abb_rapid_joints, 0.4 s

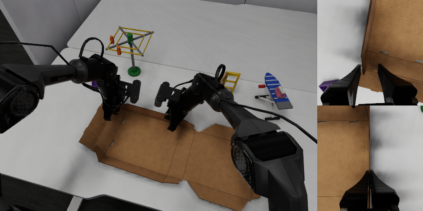R joints 27 139 -108 27 53 -71, 428 15 40, 4 45 -89, 100 -6 1, 2. L joints -16 121 -82 6 48 60, 418 201 45, 15 4 -99, -98 -14 -15, 39. Camera 5 -61 689, 57 15 -81, 25 -97 0
T_ROB_R: MoveAbsJ [27.2,139.2,-108.4,26.6,52.7,-71.2], vmax, fine, tool0;
T_ROB_R: g_MoveTo 2.4;
T_ROB_L: MoveAbsJ [-15.6,121.2,-82.0,6.1,47.8,59.7], vmax, fine, tool0;
T_ROB_L: g_MoveTo 38.9;

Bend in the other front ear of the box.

T_ROB_R: MoveAbsJ [27.2,139.2,-108.4,26.6,52.7,-71.4], vmax, fine, tool0;
T_ROB_R: g_MoveTo 0.0;
T_ROB_L: MoveAbsJ [-16.6,119.8,-77.8,6.6,43.6,57.9], vmax, fine, tool0;
